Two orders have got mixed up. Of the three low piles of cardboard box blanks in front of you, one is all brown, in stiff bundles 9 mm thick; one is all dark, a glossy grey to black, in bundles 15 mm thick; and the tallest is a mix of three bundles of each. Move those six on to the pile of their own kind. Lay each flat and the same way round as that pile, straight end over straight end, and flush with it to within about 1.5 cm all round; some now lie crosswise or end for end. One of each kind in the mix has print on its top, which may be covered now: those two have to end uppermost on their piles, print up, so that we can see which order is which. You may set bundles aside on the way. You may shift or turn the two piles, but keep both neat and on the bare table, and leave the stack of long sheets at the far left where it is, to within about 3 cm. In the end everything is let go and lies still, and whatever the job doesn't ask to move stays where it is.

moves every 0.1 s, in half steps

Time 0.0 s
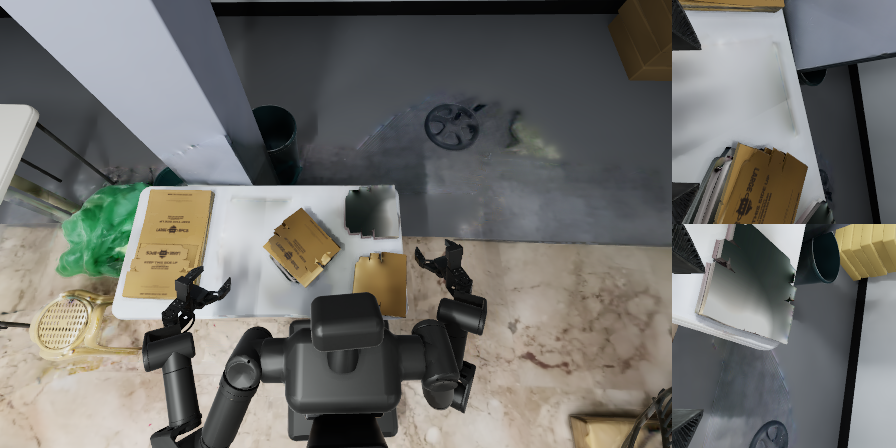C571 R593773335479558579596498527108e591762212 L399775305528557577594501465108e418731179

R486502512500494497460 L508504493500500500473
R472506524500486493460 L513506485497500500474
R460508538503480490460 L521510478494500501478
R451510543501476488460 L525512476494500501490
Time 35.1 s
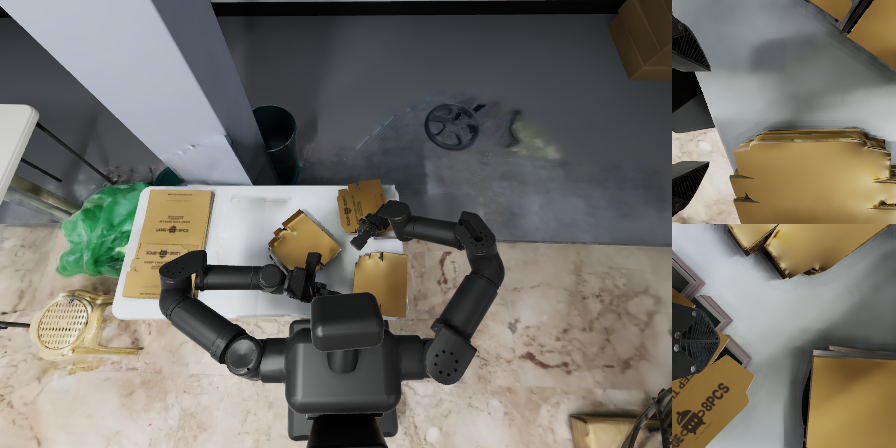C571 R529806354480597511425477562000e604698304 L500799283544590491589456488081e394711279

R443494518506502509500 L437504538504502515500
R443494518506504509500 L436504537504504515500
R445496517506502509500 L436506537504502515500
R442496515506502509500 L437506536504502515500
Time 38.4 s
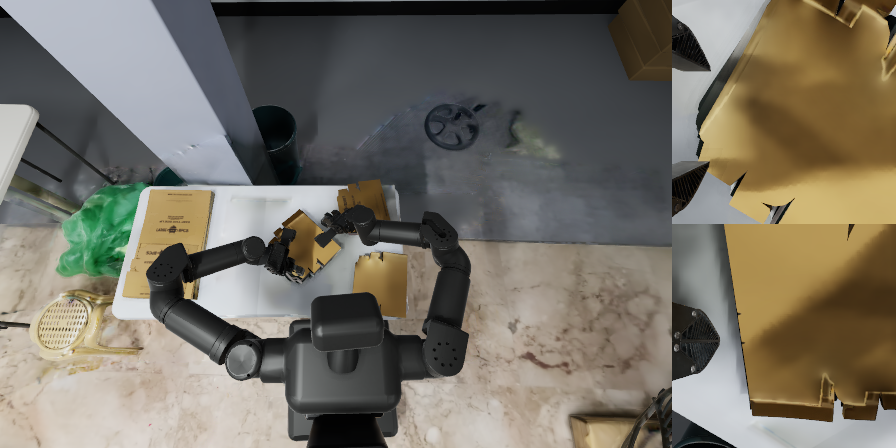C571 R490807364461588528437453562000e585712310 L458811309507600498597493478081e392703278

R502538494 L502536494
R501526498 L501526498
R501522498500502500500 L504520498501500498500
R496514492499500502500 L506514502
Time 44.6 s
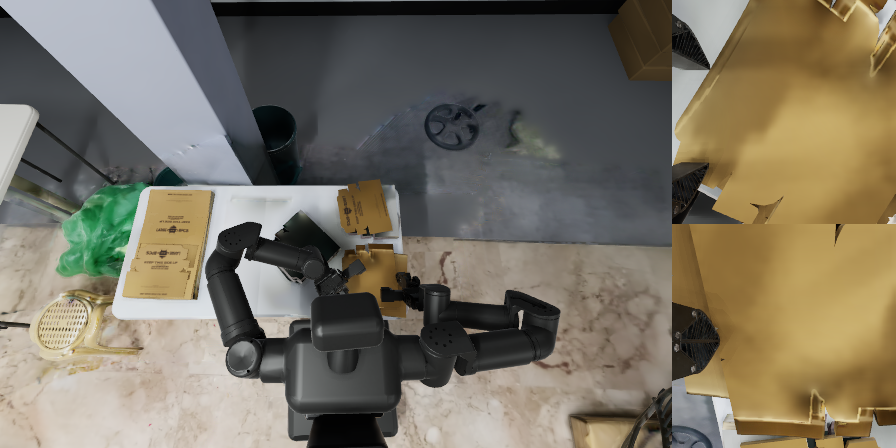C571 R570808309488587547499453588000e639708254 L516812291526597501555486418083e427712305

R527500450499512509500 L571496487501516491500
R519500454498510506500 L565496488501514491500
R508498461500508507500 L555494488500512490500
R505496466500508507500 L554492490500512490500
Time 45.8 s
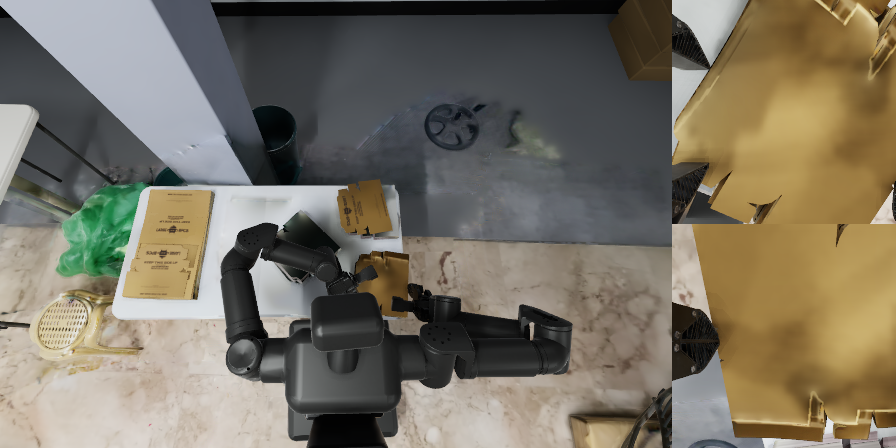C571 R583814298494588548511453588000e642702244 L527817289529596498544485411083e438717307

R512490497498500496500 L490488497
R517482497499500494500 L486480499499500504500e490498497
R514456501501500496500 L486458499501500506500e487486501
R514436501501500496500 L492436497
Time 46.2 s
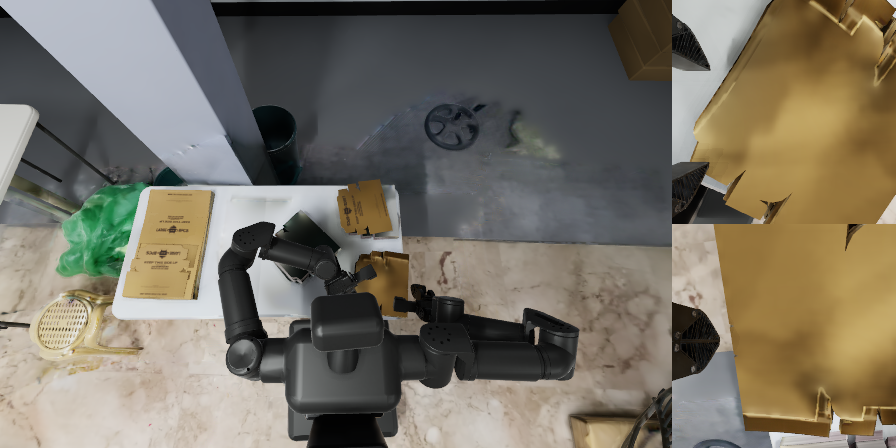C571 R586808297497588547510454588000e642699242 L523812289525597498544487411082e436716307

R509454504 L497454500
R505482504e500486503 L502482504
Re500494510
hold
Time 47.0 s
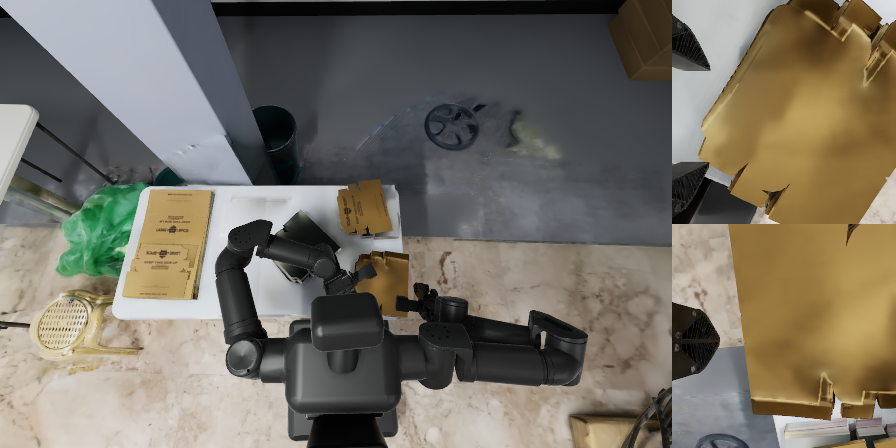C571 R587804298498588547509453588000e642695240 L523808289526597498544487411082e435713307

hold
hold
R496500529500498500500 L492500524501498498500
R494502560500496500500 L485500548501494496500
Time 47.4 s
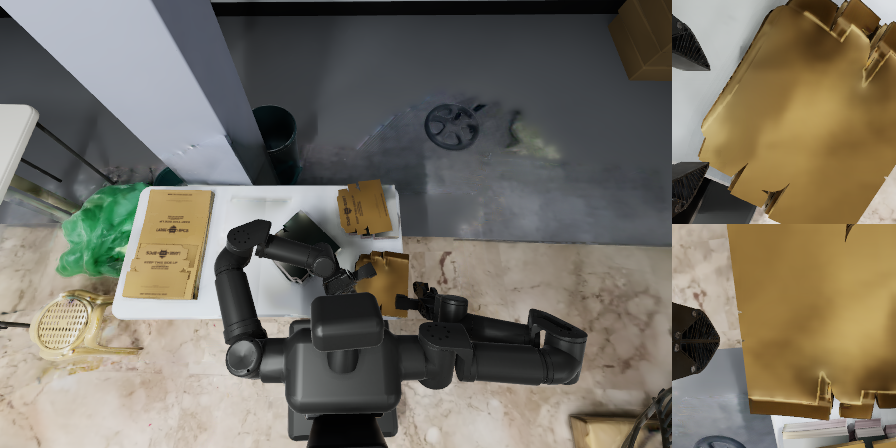C571 R586805301497589546509454588000e642696241 L523808291527596498544486411082e434712307

R497498569503496500500 L482502556502492497500
R497498569503494500500 L483502554502492497500
R494500572501494498500 L483500557502494494500
R496498576503496500500 L480500565505492494500
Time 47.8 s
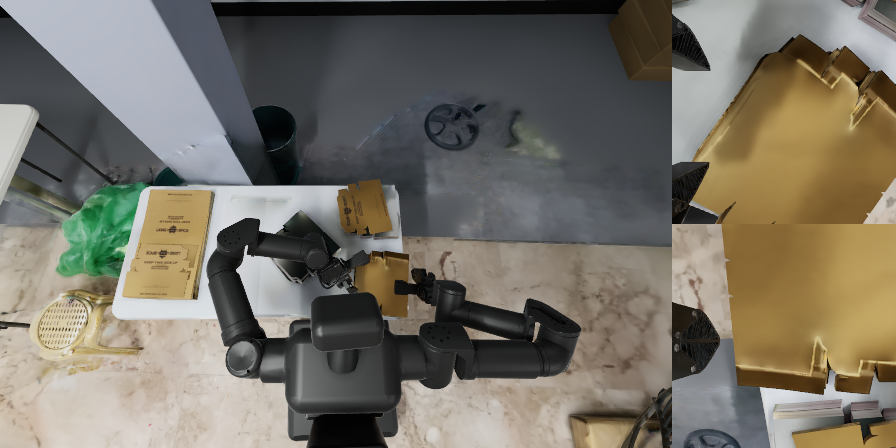C571 R585805314496589546505454589000e641700246 L520808302531595501548485413082e428711305

R493496577503496500500 L480502562504492495500
R495498578503494500500 L482502559502492494500
R491498577502494501500 L482500561502492494500
R493500574500496500500 L484500560504492495500
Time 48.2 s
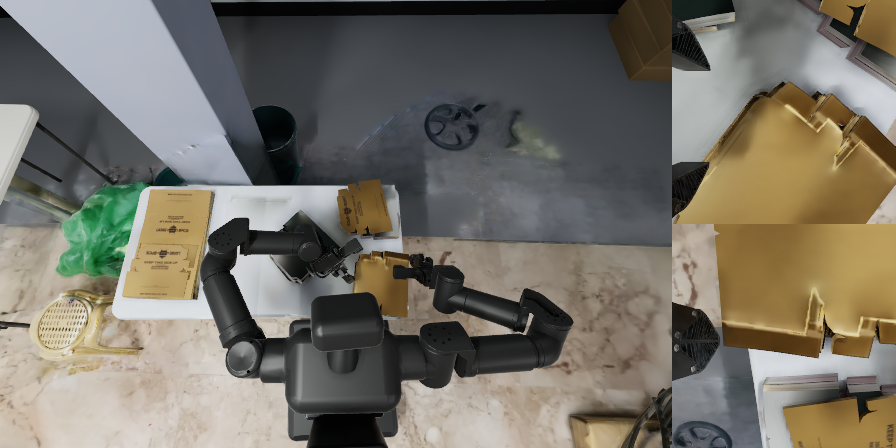C571 R584805328494589546502454589000e640704252 L517808313535594503551484416082e424710304

R489498579503494500500 L484502563504492495500
R488498578503494500500 L485502561502492494500
R490498575503496500500 L486502564504492495500
R486498577502496501500 L487500565505492494500
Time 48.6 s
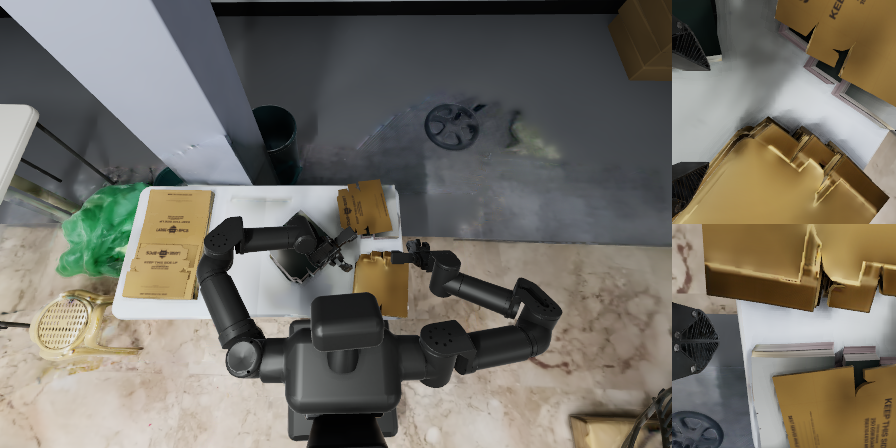C571 R581806342492588546498454589000e637709260 L514809324538592506554483418082e422709303

R486498574500494500500 L490500562505492494500
R485496575e481534533 L488502563504492495500
R485498575503496500500e478536533 L491502563502492494500
R482504569502494501500 L491502563504492495500
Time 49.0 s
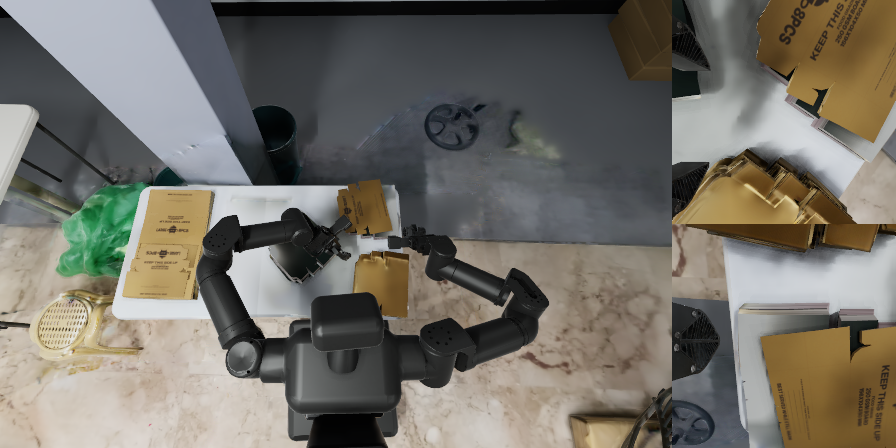C571 R578805357490588546494453588000e633715267 L513809336542590510558482420082e421709303

R483504567 L492502561504492495500
R482498576500496500500 L495502561502492494500
R479498573502494501500 L494502562504492495500
R481496573503494500500 L494504562505494494500
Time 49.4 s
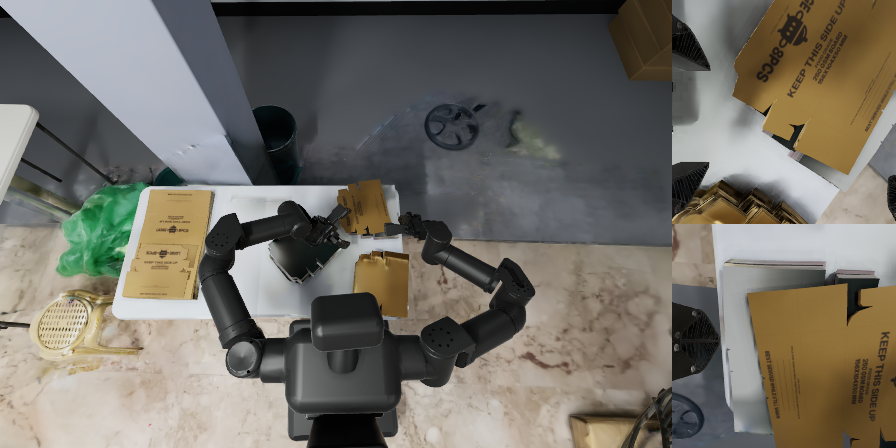C571 R575806371488588546491453588000e628719275 L512809348545588514561482423082e423709304

R480500572 L497504562503494492500
R478498568500496500500 L495506558504492495500
R487498542 L497504538501494498500
R492498534e481514516 L499504529501496498500
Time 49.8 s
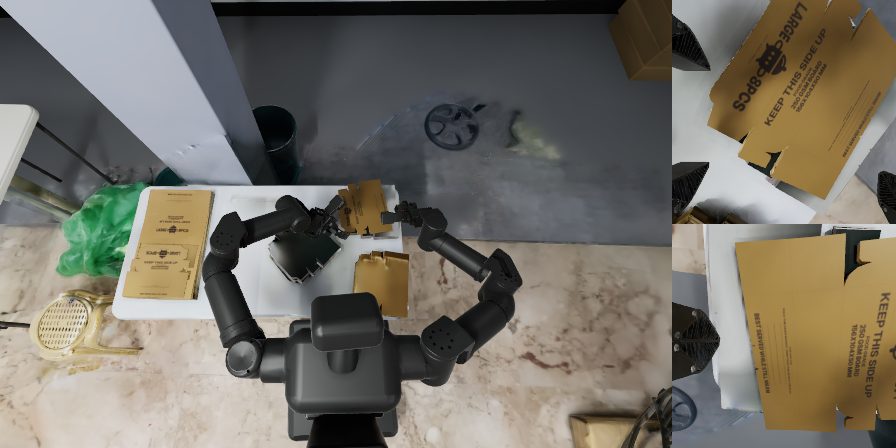C571 R571806382488588546489453588000e622721282 L512809358547586518563481425082e425710304

R491502533500498500500e478516516 L498502530
R485502531 L498504530502496497500
R491502526500498500500 L497504528
R492498524 L497504520
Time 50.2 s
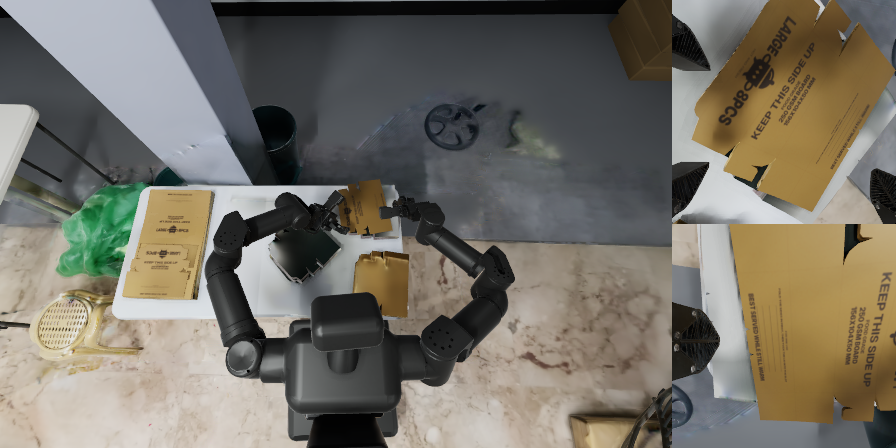C571 R569806387486588545487453587000e619723285 L512809363549585519564480426082e427711305

R495498521 L497502518501498498500
R494500515500498500500 L496502512
R495500511 L495504511
R497502510 L496504512
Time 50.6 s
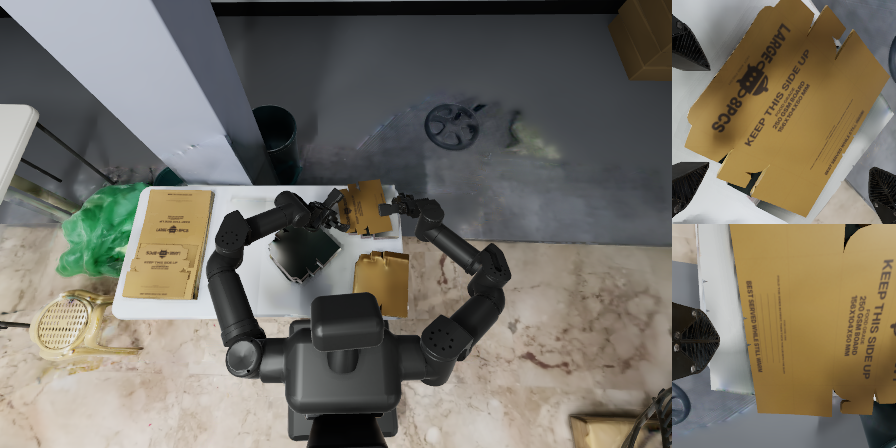C571 R569806390486588545487453587000e617723287 L512809366549585520564480426082e428711305

R497500508 L498504506
R495500506 L498504506
R497500508 L497504508500498500500
R497500508 L497504508
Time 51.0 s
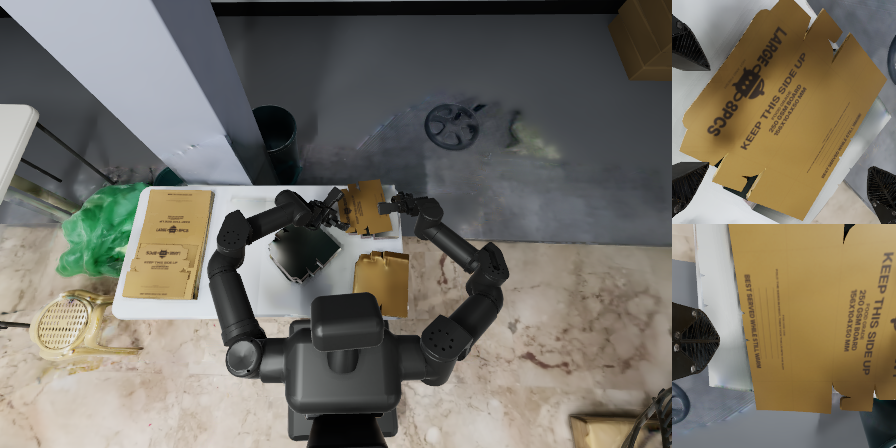C571 R568806391486588545487453587000e616724288 L512809367549585520565480426082e429711306

R498500503 L498504503
R499500502
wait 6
R497524498500498500500 L500522500500500497500
R495546496 L501544498
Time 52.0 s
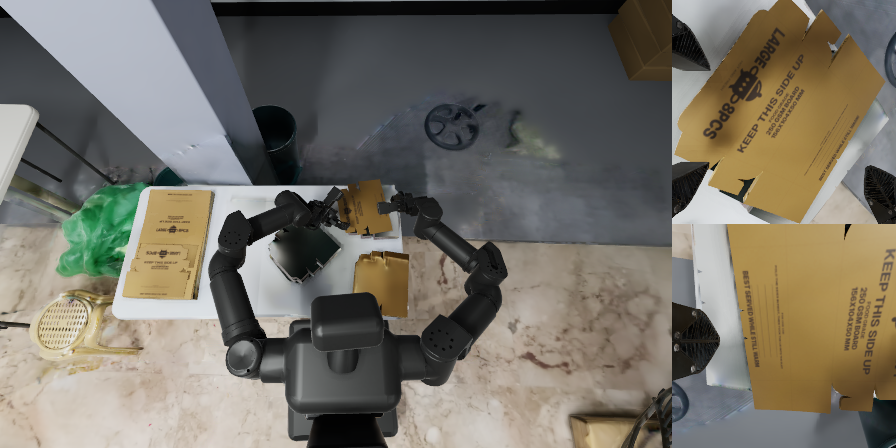C571 R568808392486588546486453587000e615724289 L512812368550584521565480427082e430713306

R498550493 L496552495
R501538496 L499540494
R500526500 L500526500
R498522499 L500522500501500498500
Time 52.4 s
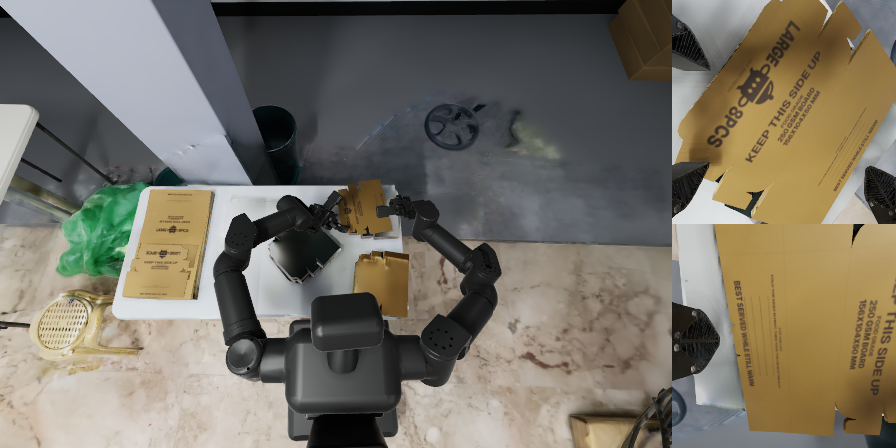C571 R567815392486588545486453587000e613727289 L512819368551584521565479427082e432717305

R492514497499500504500 L504514501
R490510497 L506512499500500497500
R488506499499500504500 L513504502501500496500
R484504498498500506500 L513504502502500497500
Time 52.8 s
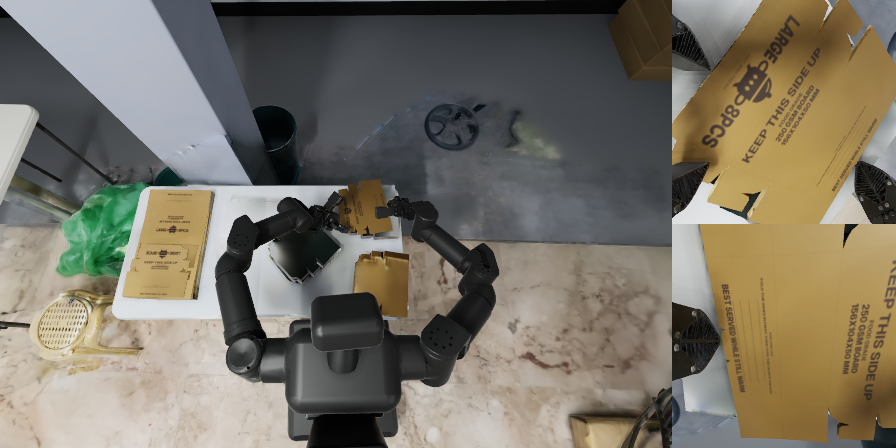C571 R565817391483588544486453587000e612728289 L514820368552582521564478427082e433719305

R485502497 L514500501502500497500
R482500497499498504500 L516496499
R472500494499496504500 L521492498501502496500
R464498491501494506500 L528488496499504494500
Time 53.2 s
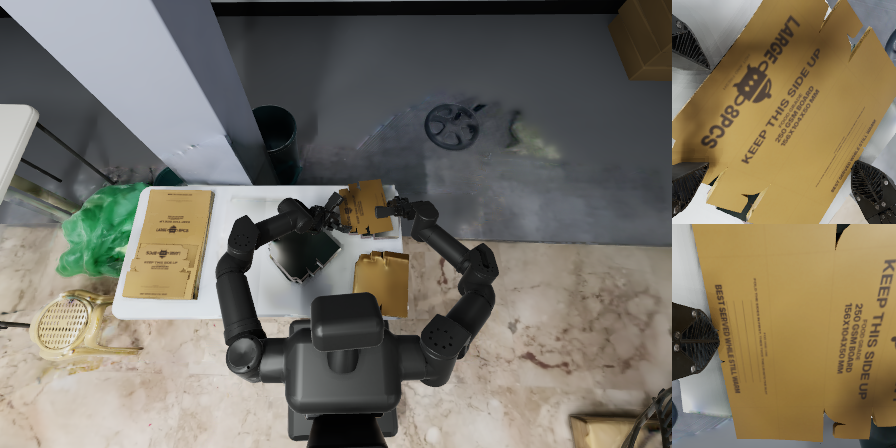C571 R565817391483588544487454588000e611728289 L514821368553582522565478427083e433719305

R459498492500494507500 L531484495500504493500
R453498490500492507500 L535482496502504494500
R454490491498492506500 L532476496502504494500
R454484491498494506500 L532470496502504494500
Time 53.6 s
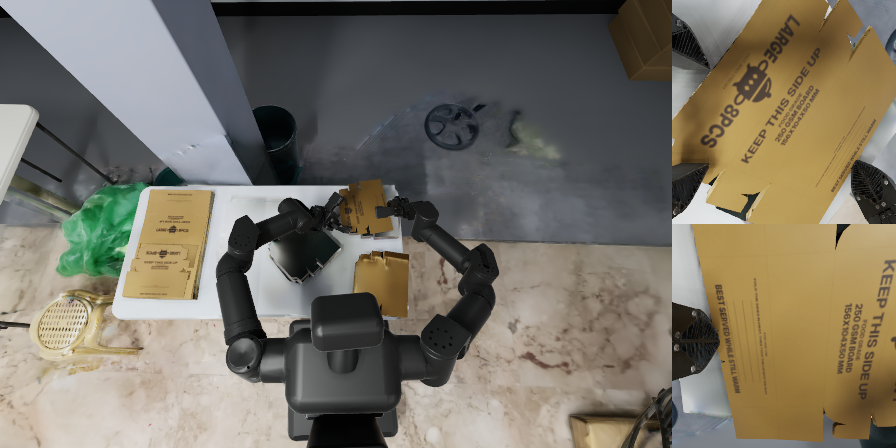C571 R565817391483588544487454588000e612728289 L515821368553582522564478427084e433719305

R459478492501494506500 L530464497502504494500
R465474494501494506500 L527460500502502494500
R466472495501494506500 L526458502502502494500
R470470498501496506500 L522458501502502494500
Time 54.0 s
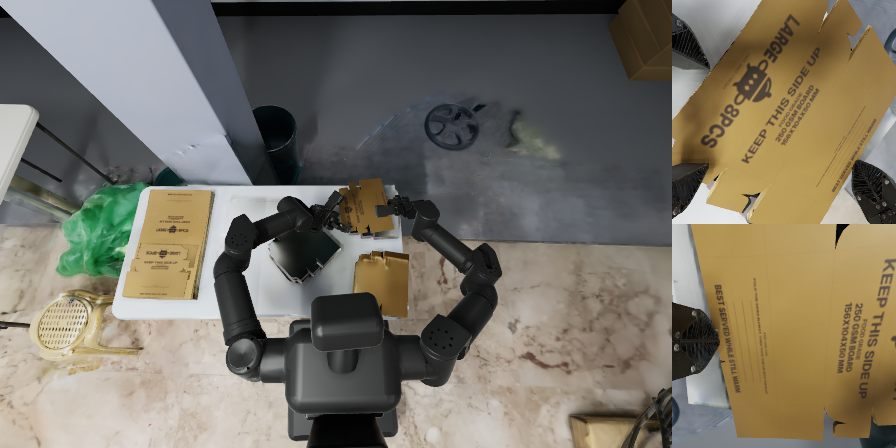C571 R565813391483588544487453588000e613727289 L515817368553582522565478427084e432717305

R469478495499496504500 L522468501501504496500
R469488495499494504500 L523476499
R471494496501494506500 L524482500
R469496495501494506500 L523484499502502494500
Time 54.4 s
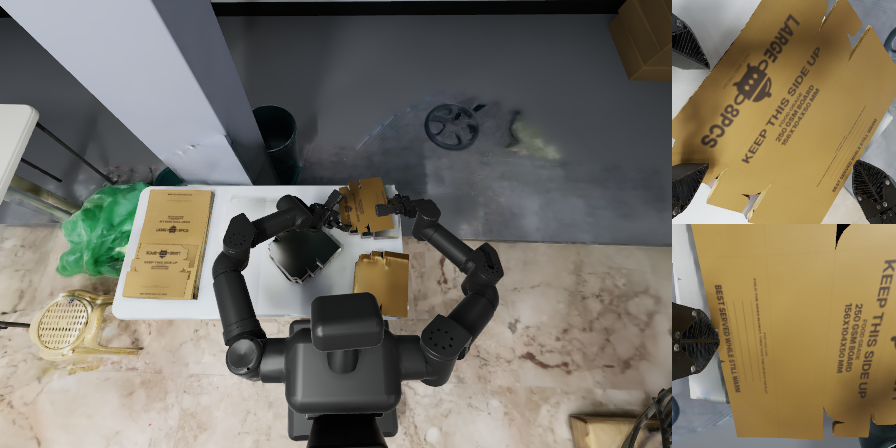C571 R565812391482588544487453587000e613726289 L514815368553582522564478427084e431716305

R469496495499496504500 L523484499502502494500
R469496495499496504500 L524484498
R469496495499496504500 L524484498
R469494495501494506500 L523484499
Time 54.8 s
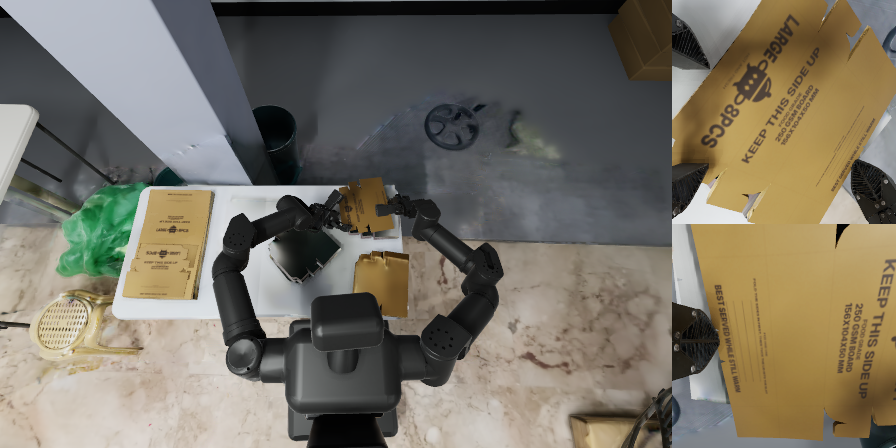C571 R565812391483588544487453588000e613726289 L515815368553582522564478427084e431716305

R469494495501494506500 L523486499
R469496495499494504500 L523486499
R469496495499496504500 L523484499
R469496495499496504500 L523484499
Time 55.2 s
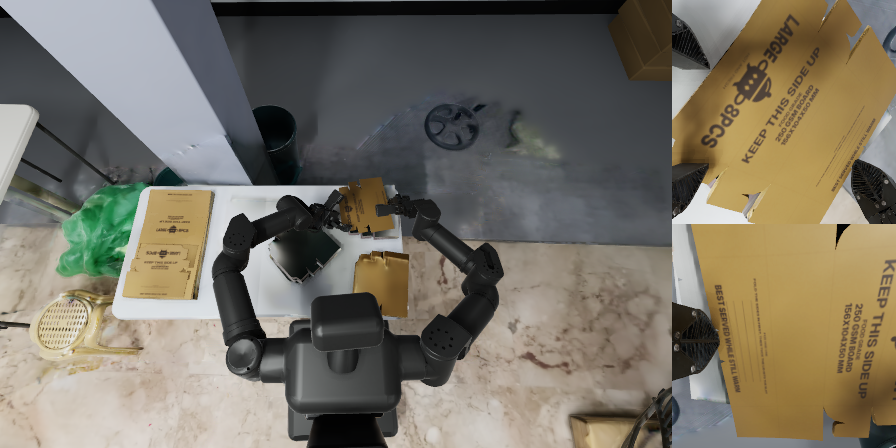C571 R565812391483588544487453588000e614726289 L515815368553582522564478427084e431716305

R469496495499496504500 L523484499
R469496495501494506500 L523484499
R469496495501494506500 L523484499
R469496495499496504500 L523484499
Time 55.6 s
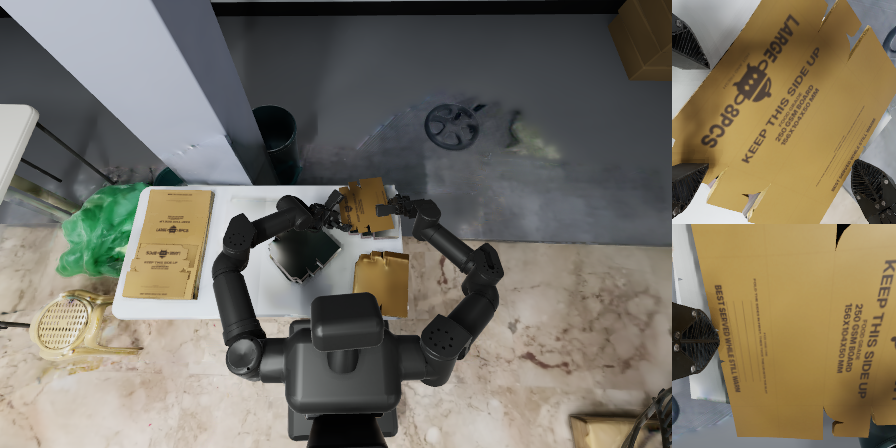C571 R565812391483588544487453587000e614726289 L515815368553582522564478427084e431716305

R469496495499496504500 L523484499
R469496495499496504500 L523486499
R463492483500494507500 L529480491501504496500
R458488472500494507500 L536474482500506493500
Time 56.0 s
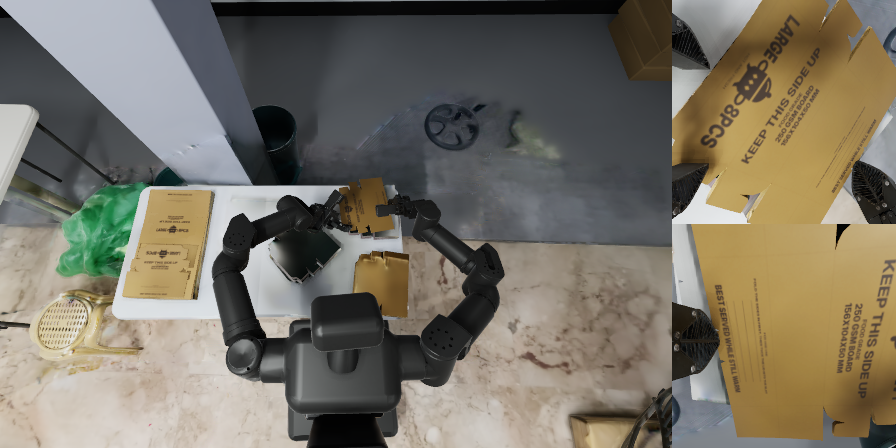C571 R565811390483588544488453588000e615726288 L515815367553582522564478427084e431716305

R462486460500496507500 L537470470500506493500
R464484454500496507500 L535468466502506494500
R469482438498496506500 L537462453502508494500
R473478426498498506500 L537458443500508493500
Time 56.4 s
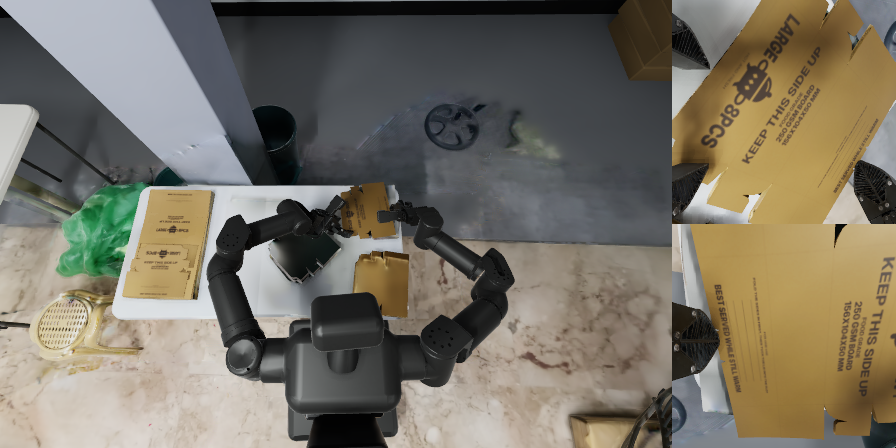C571 R567809381484588545490453588000e620724283 L516813359553582520563478425084e427715304

R471480432500496507500 L538460448500508493500
R473486431500496507500 L536464447502510494500
R475488422498498506500 L538468441503510492500
R476490421498498506500 L538470438500508493500
